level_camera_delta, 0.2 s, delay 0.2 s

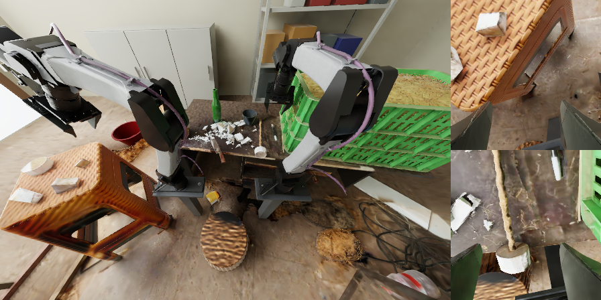R 224 338 527, 13 91 39, 95 -1 -30, 63. L -486 261 327, -67 73 16, 36 14 92, 54. Camera 547, -2 76 65, 100 3 0

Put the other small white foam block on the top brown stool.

R500500500500500500501 L554489580491568500501
